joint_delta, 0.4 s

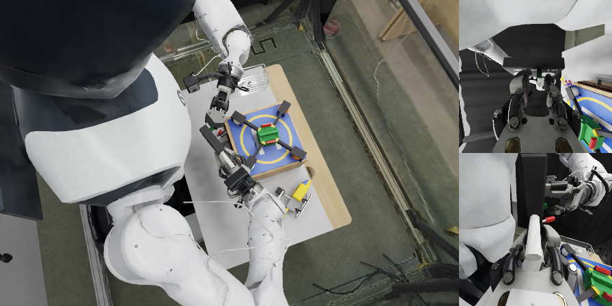R joints -33 -38 -15 -91 -80 -31 -68, 186 -41 301, -34 91 22, 94 32 11, 25. L joints 0 -45 32 -102 114 27 57, 194 31 349, -58 -79 -20, 3 22 -98, 25. Camera 145 -257 1072, 8 25 -96, 95 -32 0

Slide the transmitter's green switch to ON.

R500500500500500500500475 L503499502497501498495475
